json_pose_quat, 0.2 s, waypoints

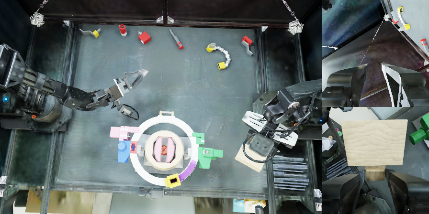R -149 -305 226, -44 6 -90, 50 84 -19, 31. L 99 63 203, 50 -86 -2, 43 27 -86, 22. Camera -254 -10 1008, 27 1 -96, 4 -100 0
{"right": {"position": [-0.149, -0.305, 0.226], "rotation": [0.224, -0.278, -0.933, 0.036], "gripper": 0.031}, "left": {"position": [0.099, 0.063, 0.203], "rotation": [0.354, 0.002, 0.715, -0.603], "gripper": 0.022}}

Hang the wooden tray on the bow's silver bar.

{"right": {"position": [-0.145, -0.241, 0.260], "rotation": [0.320, -0.367, -0.871, 0.068], "gripper": 0.000}, "left": {"position": [0.099, 0.060, 0.208], "rotation": [0.353, 0.001, 0.710, -0.609]}}
